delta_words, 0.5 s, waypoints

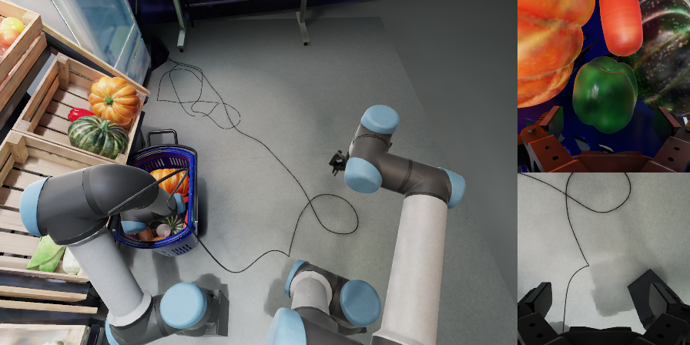R 270 733 431, 2 100 3, 75 1 -66, 85. L -529 1108 525, -13 97 20, 29 23 -93, 80. Camera 1362, -1 84 54, 100 2 0

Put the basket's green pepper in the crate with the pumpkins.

L left 6 down 36 away 10 tipaway 0
